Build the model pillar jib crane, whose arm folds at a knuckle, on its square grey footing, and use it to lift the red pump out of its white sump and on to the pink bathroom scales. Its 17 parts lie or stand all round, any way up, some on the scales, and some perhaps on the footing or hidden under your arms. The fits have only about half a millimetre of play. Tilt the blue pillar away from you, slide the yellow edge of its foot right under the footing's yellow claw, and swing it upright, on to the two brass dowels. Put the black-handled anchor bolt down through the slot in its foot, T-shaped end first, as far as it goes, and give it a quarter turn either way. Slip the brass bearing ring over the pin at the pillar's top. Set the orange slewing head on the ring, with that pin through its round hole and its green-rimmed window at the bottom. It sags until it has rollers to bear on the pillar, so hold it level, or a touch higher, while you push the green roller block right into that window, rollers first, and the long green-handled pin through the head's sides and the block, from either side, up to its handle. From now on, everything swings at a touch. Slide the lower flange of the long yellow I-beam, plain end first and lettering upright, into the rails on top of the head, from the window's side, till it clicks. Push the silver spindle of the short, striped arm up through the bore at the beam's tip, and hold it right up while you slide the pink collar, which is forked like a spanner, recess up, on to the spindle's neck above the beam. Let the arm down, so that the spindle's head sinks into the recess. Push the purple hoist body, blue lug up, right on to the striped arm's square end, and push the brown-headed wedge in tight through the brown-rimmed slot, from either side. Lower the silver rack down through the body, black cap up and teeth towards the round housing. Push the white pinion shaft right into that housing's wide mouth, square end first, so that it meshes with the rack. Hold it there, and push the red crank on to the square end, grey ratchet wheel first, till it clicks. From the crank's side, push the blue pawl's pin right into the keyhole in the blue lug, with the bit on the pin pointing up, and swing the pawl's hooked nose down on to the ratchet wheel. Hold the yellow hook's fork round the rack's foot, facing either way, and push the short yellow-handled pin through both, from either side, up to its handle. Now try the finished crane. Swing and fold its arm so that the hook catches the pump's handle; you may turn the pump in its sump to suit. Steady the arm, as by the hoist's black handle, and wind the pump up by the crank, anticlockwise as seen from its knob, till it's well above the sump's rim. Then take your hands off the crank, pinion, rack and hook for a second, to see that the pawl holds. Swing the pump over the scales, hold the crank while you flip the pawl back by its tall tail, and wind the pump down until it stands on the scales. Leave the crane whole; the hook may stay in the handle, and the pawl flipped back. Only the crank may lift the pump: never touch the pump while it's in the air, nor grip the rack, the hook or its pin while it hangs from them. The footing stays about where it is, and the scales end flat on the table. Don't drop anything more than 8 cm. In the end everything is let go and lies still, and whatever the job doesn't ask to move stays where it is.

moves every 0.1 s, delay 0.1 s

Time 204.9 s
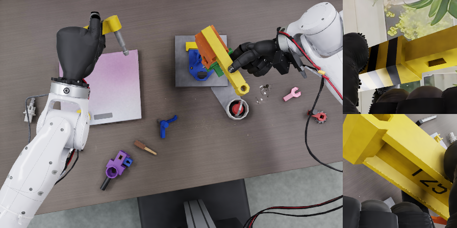C586 R538725291404498473502400500033e612680234 L459698312547563561468448579023e409678184

hold
hold
hold
hold
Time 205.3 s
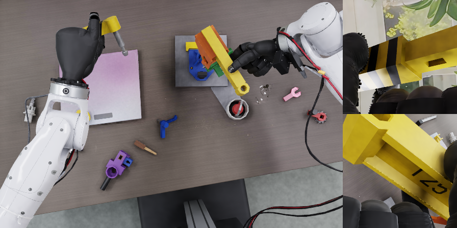C586 R538725291404498473502400500033e612680234 L459699312547563561467448579023e409677184

L506502489497499498490
L511504479494499496490
L519507472491500494490
L520508470490499492490
L521508472490499492490
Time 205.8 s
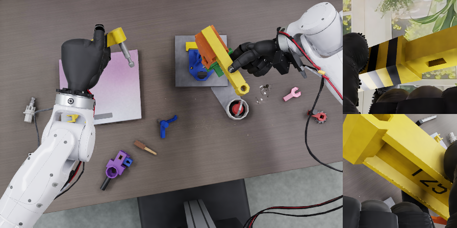C586 R538725291404498473502400500033e612680234 L463701303550565556462458582023e407676180

L521510473490499492490
L522511473489499492490
L520510476490499493490
L521510477490499493490
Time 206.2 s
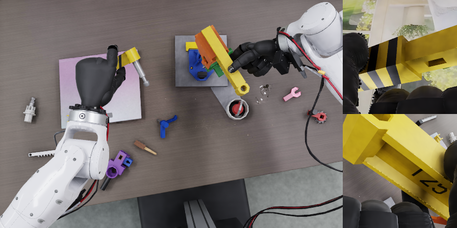C586 R538725291404498473502400500033e612680234 L471705293557567548456476586023e406676177

L522512475488499491490
L520511479490500493490
L519511480490500493490
L522514477488499491490
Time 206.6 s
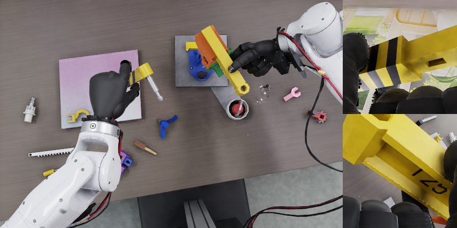C586 R538725291404498473502400500033e612680234 L479710283564567537452497588023e406677177

L521511481490500493490
L521512482490500493490
L523514481488499491490
L520512484491499493490
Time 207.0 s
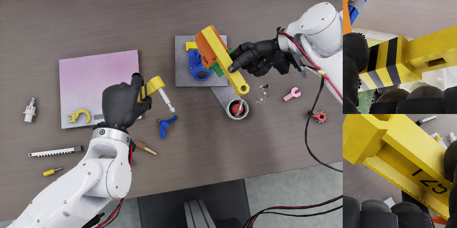C586 R538725291404498473502400500033e612680234 L486715276570565529451514586023e407679178

L520512486490499493490
L524516483487499491490
L519511487491500494490
L519512488490500493490
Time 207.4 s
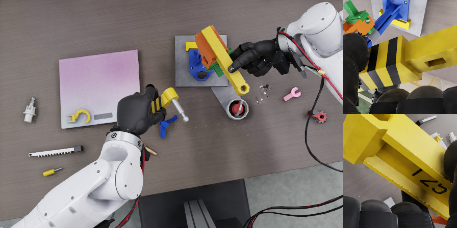C586 R538725291404498473502400500033e612680234 L494720269576561520452533581023e409683180

L524516486486499491490
L518513490490499494490e505503509
L518513492491499493490e505502510
L522517491487499491490
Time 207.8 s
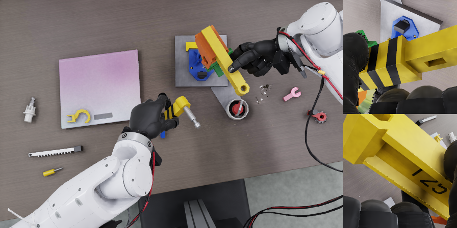C586 R538725291404498473502400500033e612680234 L502725264582556512455550574023e412686184

L516513494491500494490
L516514496491499494490
L523518494486499491490
L528523494483499489490e513508516
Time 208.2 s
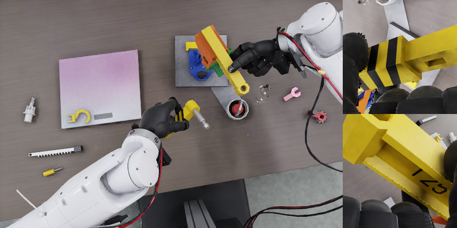C586 R538725291404498473502400500033e612680234 L510731261587548505460565564023e415690187

L526522497484498489490e513504517
L524522501485498490490
L525523502484499490490
L525524504483499489490
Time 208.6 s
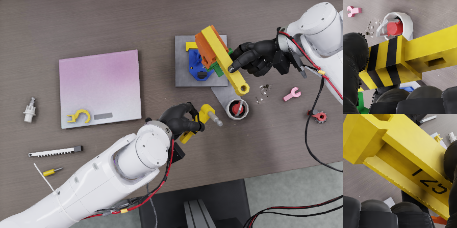C586 R538725291404498473502400500033e612680234 L520740260594534497471584546023e421693194

L525523506483498489490e519505519
L524524509484498489490e521502521
L522523513485498490490
L521523515485498491490
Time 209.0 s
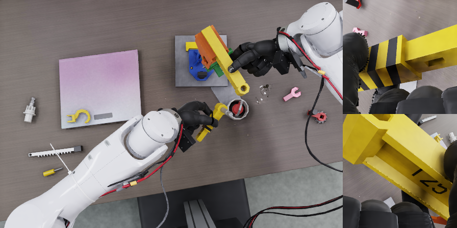C586 R538725291404498473502400500033e612680234 L531749262598517492486596524023e429697201

L519520515486498491490
L513517512490498493490
L509511513492498495490e518497514
L509506512493499496490e517494514
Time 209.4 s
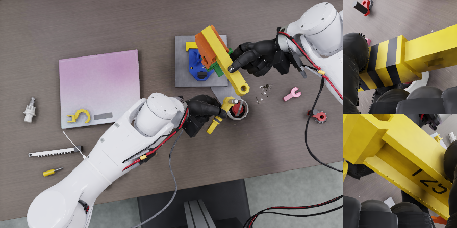C586 R538725291404498473502400500033e612680234 L538755267600504493497600506023e439699206

L507503513495499497490
L506503510496499497490
L503495505
L501486502
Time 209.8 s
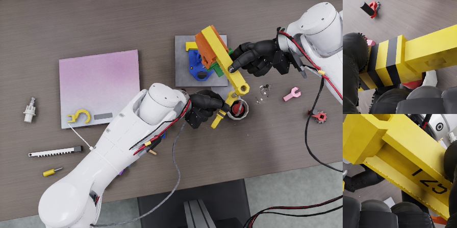C586 R538725291404498473502400500033e612680234 L540756271600499494501600498023e444698210

L501487501
L501494500e499494503
hold
hold
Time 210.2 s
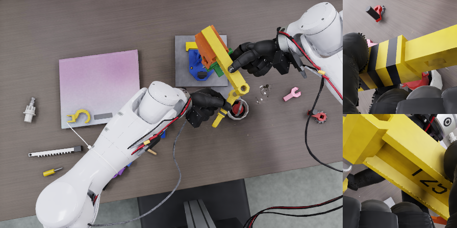C586 R538725291404498473502400500033e612680234 L541753272600499494501600498023e444696211

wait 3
L501499500
L501498500
L501496500
L501493500
L500492501
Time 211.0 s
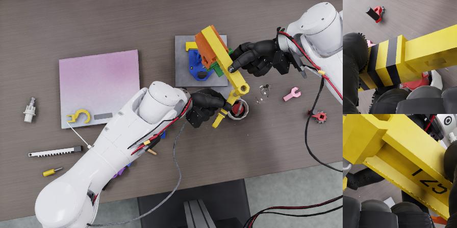C586 R538725291404498473502400500033e612680234 L541752271600499494501600499023e443696211

L500493501e498490504
L500493501e497489505
L499495501
L499494500
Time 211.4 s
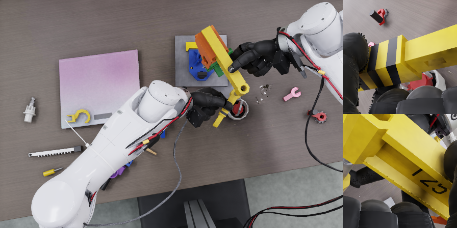C586 R538725291404498473502400500033e612680234 L541749272600499494501600499023e442693212

L500494500
L501493500
L501493500
L501492500500500499490e497490503
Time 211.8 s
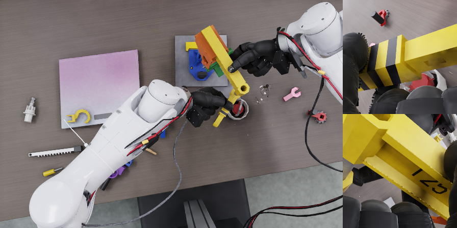C586 R538725291404498473502400500033e612680234 L541748272600499494501600499023e442692212

L501492501e497489504
L499495501502501500490
L500495501
L500494500
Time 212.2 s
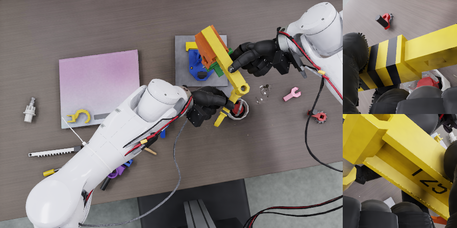C586 R539725291404498473502400500033e612680234 L541745272600498494502600500023e441689213

L500494500501500499490
L500493500
L500493500e497490503
L500495500e499491503
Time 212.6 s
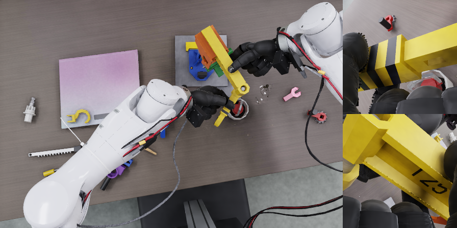C586 R538725291404498473502400500033e612680234 L541743272600496494504600500023e440688213

hold
hold
hold
L500499500
L500496500
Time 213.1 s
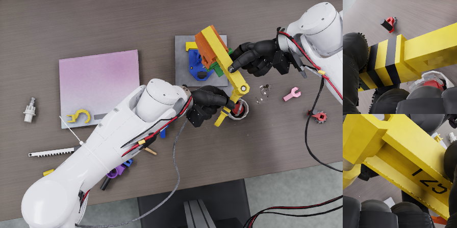C586 R538725291404498473502400500033e612680234 L541742272600497494504600501023e440686214

L500494500
L500493500
L500493500
L501493500
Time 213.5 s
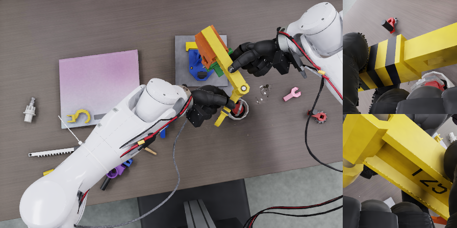C586 R538725291404498473502400500033e612680234 L541740272600497493503600501023e439686214

L501493500
L500494500e498490503
L500493500e498489503
L500494500
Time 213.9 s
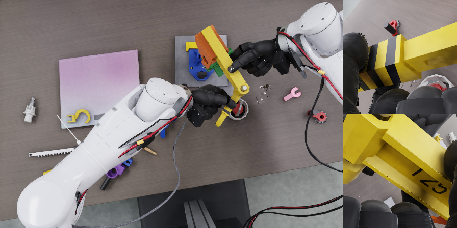C586 R538725291404498473502400500033e612680234 L541737272600496494504600500023e439684214

L500494500499500501490
L500493499
L500494500
L501497500e501494502
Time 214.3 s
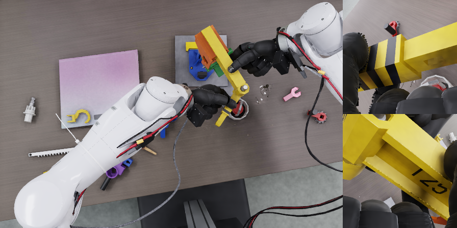C586 R538725291404498473502400500033e612680234 L541735271600498494502600500023e438682215

Le501495502
hold
hold
hold
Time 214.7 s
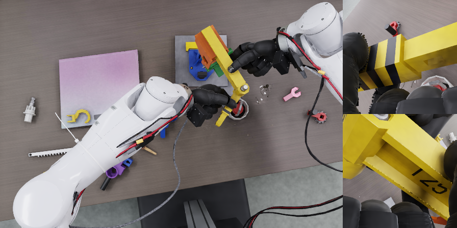C586 R538725291404498473502400500033e612680234 L541735271600498494502600500023e438680215

R500500500500500500514
R500500500500500500509
R500500500500500500506
hold
hold
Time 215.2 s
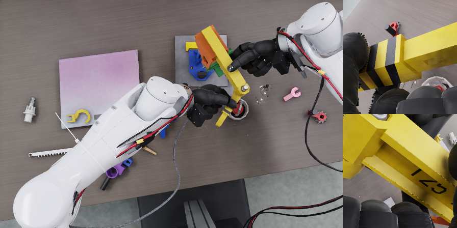C586 R538725291404498473502400500036e612680234 L541735271600497494503600500023e438680215

hold
R500500500500500500513
R500500500500500500513
R500500500500500500506
hold
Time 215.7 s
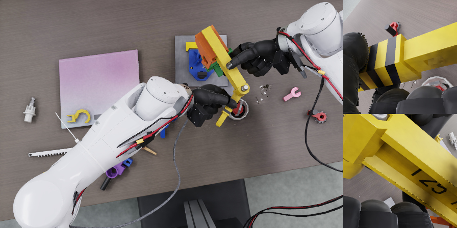C586 R538725291404498473502400500048e612680235 L541735271600497494503600500023e438680215

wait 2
R508500507
R517500515
R527502517501500499500
R532503515502499499500
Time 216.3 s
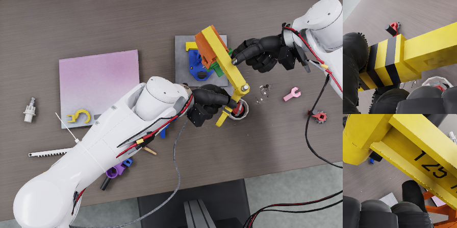C586 R543725295404497472503400500048e610679236 L541735271600497494503600500023e438680215

R532503514
R524509507507495496500
R517514499512491494500
R514515494514489494500
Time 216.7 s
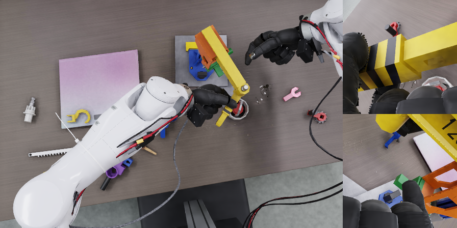C586 R554728298406503467500400492048e608677237 L541735271600497494503600500023e438680215

R515516493514488494500
R514517493513488494500
R513518493513488494500
R514518492514488494500
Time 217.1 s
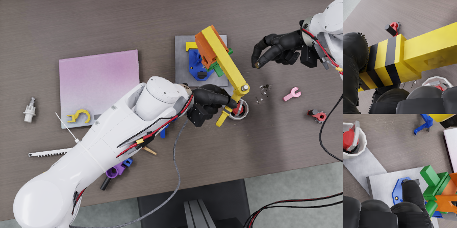C586 R560734296414519453495405471048e614677235 L541735271600497494503600500023e438680215

R514517492514488494500
R514517492513488494500
R513517492513488494500
R514517492513488495500
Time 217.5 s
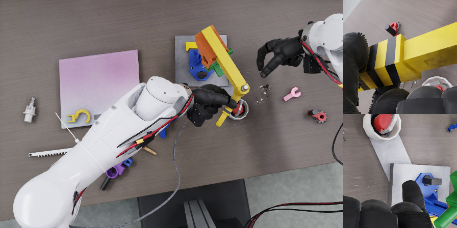C586 R565741294425537445493413450048e620676231 L541735271600497494503600500023e438680215

R514517491513488495500
R514518491513488494500
R513518491513488494500
R513518491513488494500
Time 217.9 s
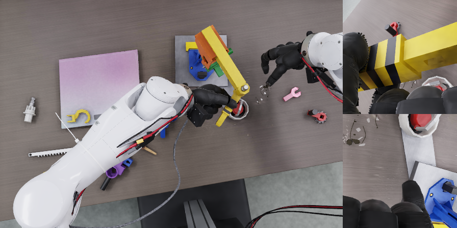C586 R571747292439554443497426433048e627676226 L541735271600497494503600500023e438680215

R514518491513488494500
R514517491513488495500
R514517490513488495500
R514518490513489494500
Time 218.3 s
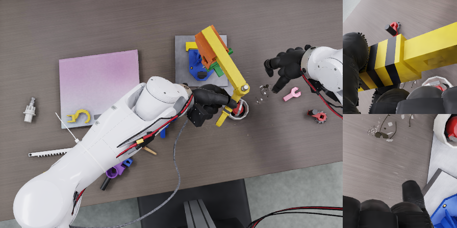C586 R577754290454571446504441419048e633676220 L541735271600497494503600500023e438680215

R513518490513489494500
R513518489513488495500
R513519489512488495500
R514519489512488494500
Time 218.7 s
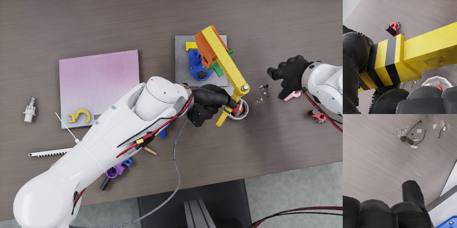C586 R582760287469584456515459410048e638675214 L541735271600497494503600500023e438680215

R513519490512488494500
R513519489512488495500
R514519489513489495500
R515519488513489494500
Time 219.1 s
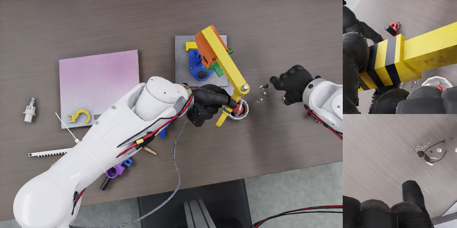C586 R587767285483594470528476407048e642675208 L541735271600497494503600500023e438680215

R514519488512489494500
R508513491506493497500
R508512492505494498500
R508511496508493497500
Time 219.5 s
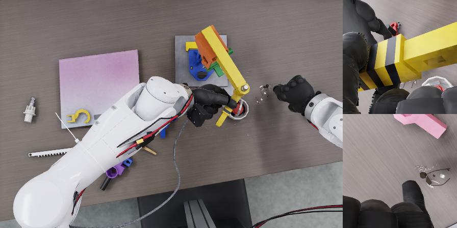C586 R592773282492598484539488409048e644675204 L541735271600497494503600500023e438680215

R510514492507494496500
R506509494504496498500
R505507495503497498500
R505506497504496498500
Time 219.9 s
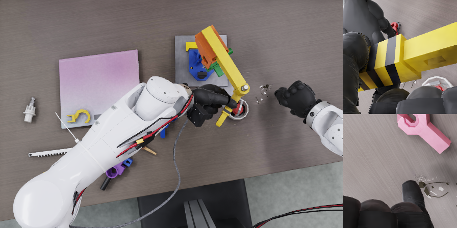C586 R594776281497600493546495411048e645676202 L541735271600497494503600500023e438680215

R505507495504496498500
R507507496504497498500
R506508496504496498500
R506508496504497498500
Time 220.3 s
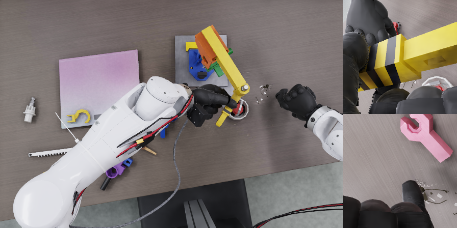C586 R596778281500600499551500414048e645676201 L541735271600497494503600500023e438680215

R504505496
R502503497
hold
hold
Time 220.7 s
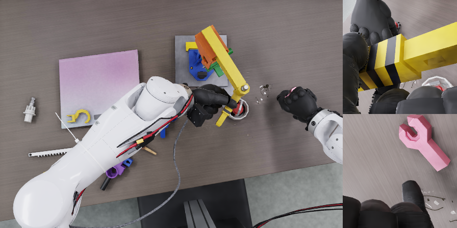C586 R597779280501600502552501415048e645677201 L541735271600497494503600500023e438680215

hold
R496508504499499500479
R492516509498500500479
R493520508498500500493
R496520504
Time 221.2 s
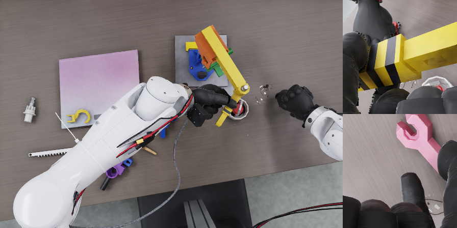C586 R596783282501600501553500415028e643679204 L541735271600497494503600500023e438680215

R499517501
R499514499
R500509499499500500491
R500506499499500500491
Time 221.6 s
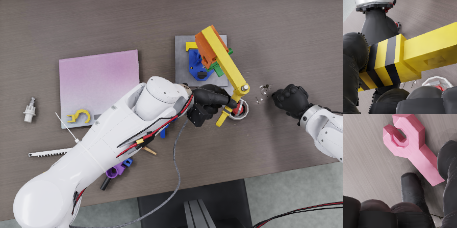C586 R595789283501600500553499415026e641682207 L541735271600497494503600500023e438680215

R500503499500500500493
R500503499
R500503499
hold
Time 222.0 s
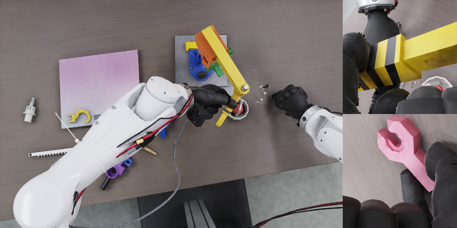C586 R595790283501600500553499415017e640683208 L541735271600497494503600500023e438680215

R499501499499500500485
R499501499499500500485
R500501500500500500493
R500501500500500500493
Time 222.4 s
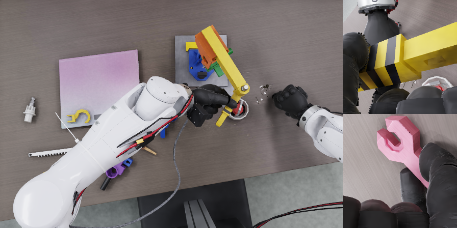C586 R595790283501600500553499415011e640683208 L541735271600497494503600500023e438680215

R500501499500500500493
R500498499
R500495499
R500488500
R500482502
R500476503
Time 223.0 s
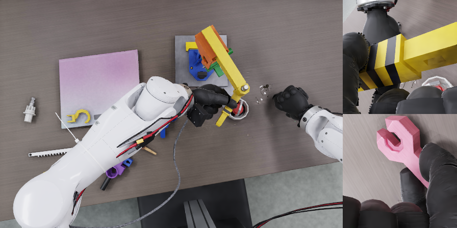C586 R595788282501600499553498415011e641681207 L541735271600497494503600500023e438680215

R500473504
R500481505
R499491505
R499497503
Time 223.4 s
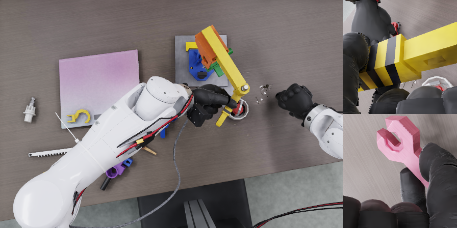C586 R595781282501600499553498415011e644678204 L541735271600497494503600500023e438680215

R499497503
R499497503
R499497503
R500498502
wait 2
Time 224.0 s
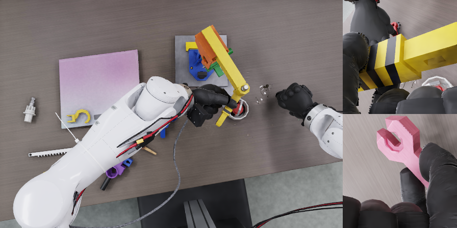C586 R595781282501600500553499415011e644678204 L541735271600497494503600500023e438680215

hold
R493490498500495501493
R485482495500491501493
R476470493501486501493
R471464490501481501493
R470461490501480501493
